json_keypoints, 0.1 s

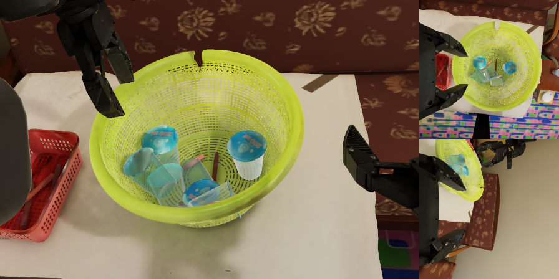R 370 -334 285, 93 25 -28, 26 -96 1, 108. L 466 52 218, -13 -15 -98, -99 -7 14, 84. Camera 3 -193 698, 61 16 -77, 10 -99 -12
{"right": {"points": [258.4, -363.7, 318.2, 352.8, -271.9, 284.1, 386.4, -395.4, 285.0]}, "left": {"points": [480.8, 70.0, 335.3, 414.4, 48.4, 224.7, 517.1, 55.9, 210.5]}}

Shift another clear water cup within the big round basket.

{"left": {"points": [476.8, 31.7, 305.4, 413.1, -8.4, 198.2, 512.7, 19.5, 180.0]}}
